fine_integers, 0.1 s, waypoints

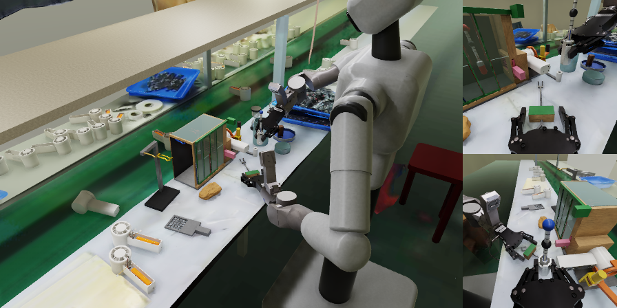R 371 -13 118, 11 90 -43, 99 -12 1, 23. L 338 89 23, 76 -62 -20, -63 -78 2, 67. Camera -187 1022 825, 46 -69 -56, -84 -55 -1
37126,-1317,11793,-16305,-14566,-10376,2276,33764,8871,2303,20266,-7069,16434,6718

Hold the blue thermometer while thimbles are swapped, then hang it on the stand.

37631,-1382,11771,-15925,-14743,-10159,0,34235,8049,8128,19101,-9216,15117,6404
